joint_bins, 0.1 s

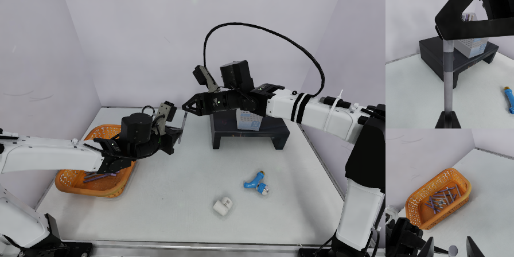R joints 44 108 98 -16 -24 17, 358 33 300, 31 86 -41, 76 -48 -43, 32. L joints -51 86 49 22 -10 -8, 318 61 225, 74 -62 -27, -62 -78 7, 7. Camera -169 10 668, 75 1 -66, 2 -100 1

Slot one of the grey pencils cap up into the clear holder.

128 128 128 128 128 128 85 129 128 128 128 129 128 0
